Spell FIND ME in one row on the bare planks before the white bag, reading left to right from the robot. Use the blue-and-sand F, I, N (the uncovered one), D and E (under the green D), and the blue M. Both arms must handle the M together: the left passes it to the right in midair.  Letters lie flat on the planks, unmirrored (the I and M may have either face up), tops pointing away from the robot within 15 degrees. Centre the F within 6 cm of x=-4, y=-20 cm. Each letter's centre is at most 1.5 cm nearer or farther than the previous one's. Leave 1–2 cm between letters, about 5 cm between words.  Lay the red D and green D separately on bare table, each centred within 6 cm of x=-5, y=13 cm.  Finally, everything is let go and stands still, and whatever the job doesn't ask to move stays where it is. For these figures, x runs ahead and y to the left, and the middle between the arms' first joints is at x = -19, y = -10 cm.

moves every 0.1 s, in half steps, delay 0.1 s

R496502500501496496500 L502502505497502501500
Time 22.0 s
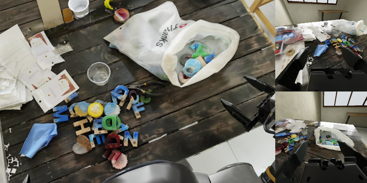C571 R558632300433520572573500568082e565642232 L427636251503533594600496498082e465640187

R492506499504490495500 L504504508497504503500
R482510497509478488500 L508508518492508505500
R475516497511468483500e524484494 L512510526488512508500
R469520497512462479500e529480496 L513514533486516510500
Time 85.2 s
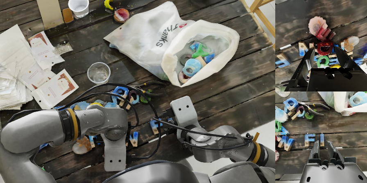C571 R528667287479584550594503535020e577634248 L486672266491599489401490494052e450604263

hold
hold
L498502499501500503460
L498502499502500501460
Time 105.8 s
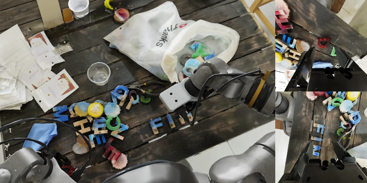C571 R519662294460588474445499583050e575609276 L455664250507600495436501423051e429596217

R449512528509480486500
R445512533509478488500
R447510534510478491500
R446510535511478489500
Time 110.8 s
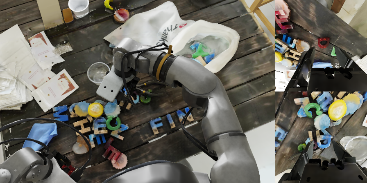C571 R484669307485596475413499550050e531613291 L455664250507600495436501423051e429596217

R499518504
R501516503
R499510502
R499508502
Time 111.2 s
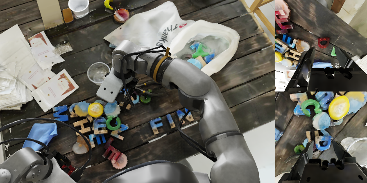C571 R484672307485596476413499549050e530614290 L455664250507600495436501423051e429596217

R500504500
hold
hold
hold
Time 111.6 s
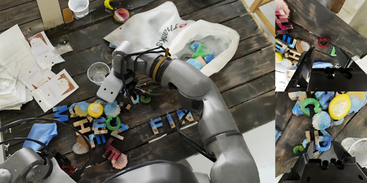C571 R484673307485596476413499549050e529615290 L455664250507600495436501423051e429596217

R501500503503500499460
R499500502502500501460
R499500502502500501460
R500500500500500500460
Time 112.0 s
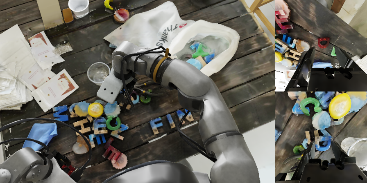C571 R484673307485596477413498549041e529615290 L455664250507600495436501423051e429596217

R500500500500500500460
R500492500
R500484500
R498474499e505476508
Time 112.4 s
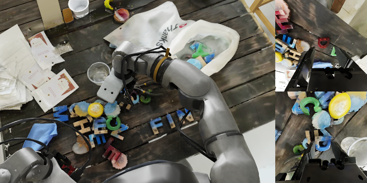C571 R484672307485596477413498549041e530614290 L455664250507600495436501423051e429596217

R496466500e504470508
R495464496
R496468494
R493478495
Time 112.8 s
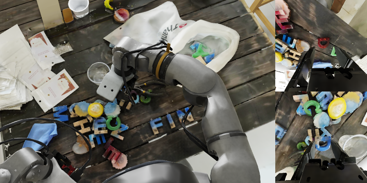C571 R485668308485596478413498549041e531611291 L455664250507600495436501423051e429596217

R493486497
R494492498
R494492500
R494492500
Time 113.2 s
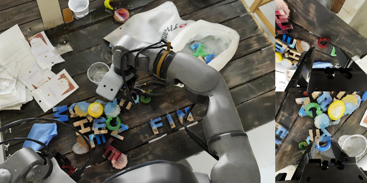C571 R485666307486596477413499549041e532610292 L455664250507600495436501423051e429596217

R494492500
R494492500
R494492500
R494492500
R494492500
R493492502
R493492502
R493492502
R492492499
R492492499
R492492499
R492492499
R492492499
R492492499
R494494500
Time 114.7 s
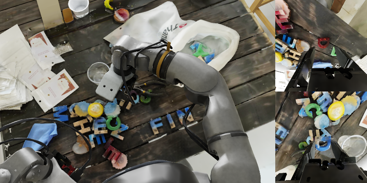C571 R485666307486596477413499549041e532609292 L455664250507600495436501423052e429596217

R496496499
hold
hold
R511498498500504500490 L497500507500496500500
R522498491500508500490 L497502514501490498500
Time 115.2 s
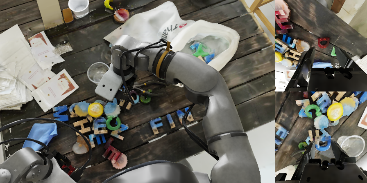C571 R484666307485596477413498549041e533609292 L455664250507600495436501423052e429596218

R546500479500516500490 L496502533499478497500
R560504465498520499490 L496502545500470496500
R549506465498516499490 L496502539500474496500
R546506462497514501490 L493500542501472496500
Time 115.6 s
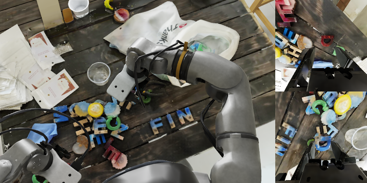C571 R494665306483596480419498558041e543607292 L455665255509599495445500417052e429596222

R556506463497520501490 L493500548501470496500
R557504468498520499490 L493500547501472496500
R552502464497518501490 L491500548501470496509
R561502467497520501490 L491500552500468496509
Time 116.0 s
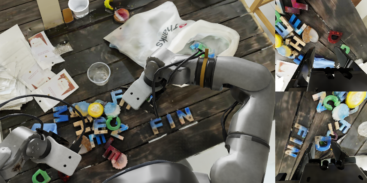C571 R504665301481596481426499567041e555605290 L454666262512599496458501409054e429597227

R557502472497518501490 L493500548501470496505
R556502470497516501490 L493500548501468496500
R564504472499520502490 L491498552501466496500
R560504477497520501490 L493498548501472496500
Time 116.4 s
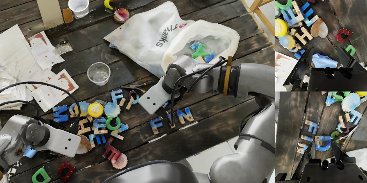C571 R516665297479596484435499576041e565602285 L453667271514599497474500403060e429599233

R556504480497518501490 L489496552501470496500e504516523
R563504485497518501490 L491498554501468496500e505520526
R562506487497518501490 L493494553503470497500
R558508494497516501490 L490490556505470498500
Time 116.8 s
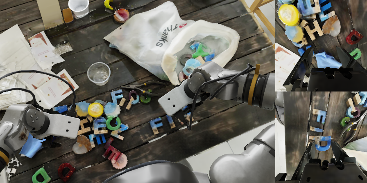C571 R528665296477596487447499584041e574598278 L452668279517599498491499400060e431602238

R560512499497518501490 L489492552503470497500
R563512502496518500490 L490494550503472497500
R542510501496512500490 L491492535505480498500
R533514497496508500490 L493492530505484498500
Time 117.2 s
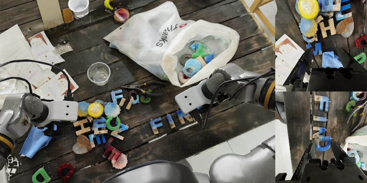C571 R538666297475596489455498589041e578595272 L450668287518598501506499400060e432603243

R534518495496508499490 L495492530503484497500
R538520495497510497490 L495492530503484499500
R533518493499508497490 L494492528503486499500
R528516493497508497490 L494492521503490499500
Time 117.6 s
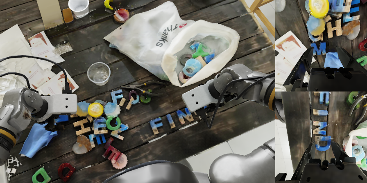C571 R542668298474596490459498591041e578595271 L450669290519598502514499401060e433604245

R526514493496506499490 L497490520505492498500
R522512493 L496490516504494500500
R519512490 L498490516504494500500
R519512490 L498490516504494500500
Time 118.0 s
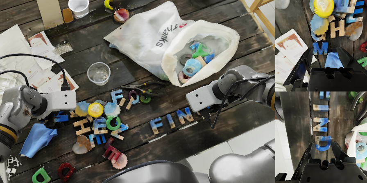C571 R544669298473596491461498592041e579595270 L449669292520598503518499402060e434605246

R521514491 L497490518504494500500
R521516491 L497490518503494499500
R521514491 L498490516503494499500
R516512491 L498490512504496500500
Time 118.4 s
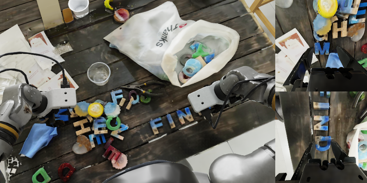C571 R545670298472596491462498592041e579595270 L449669294520598503520499402060e434605247

R514510490 L498490510
R514510490 L498490510
R512508490 L497490509
R512508490 L497490509
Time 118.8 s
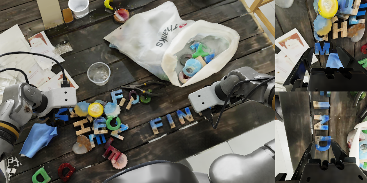C571 R546671298472596491462498592041e579595270 L449669294520598503521499402060e435605247

R512508490 L498490510
R512508490 L498490510
R514508490 L497490509
R511506493 L497490509
R508504496 L498490510
R505504498 L498490510
